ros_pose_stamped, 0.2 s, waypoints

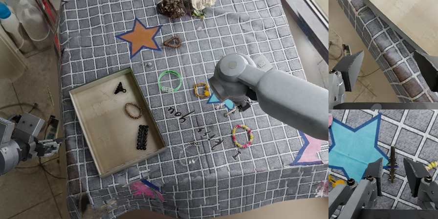R 517 -151 45, 18 -20 -96, -75 -66 0, 29. L 313 353 121, 52 -12 -85, -23 -97 0, 69. Camera 115 10 972, 35 6 -93, 16 -99 0
right_pose: {position: {x: 0.5170, y: -0.1508, z: 0.0446}, orientation: {x: 0.903, y: -0.408, z: 0.123, w: 0.054}}
right_gripper: {position: 0.0294}
left_pose: {position: {x: 0.3126, y: 0.3534, z: 0.1211}, orientation: {x: 0.955, y: -0.109, z: 0.275, w: 0.032}}
left_gripper: {position: 0.0691}

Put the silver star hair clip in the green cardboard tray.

right_pose: {position: {x: 0.5218, y: -0.1577, z: 0.0218}, orientation: {x: 0.898, y: -0.419, z: 0.122, w: 0.056}}
right_gripper: {position: 0.0304}
left_pose: {position: {x: 0.3127, y: 0.3535, z: 0.1211}, orientation: {x: 0.955, y: -0.109, z: 0.274, w: 0.032}}
left_gripper: {position: 0.0692}
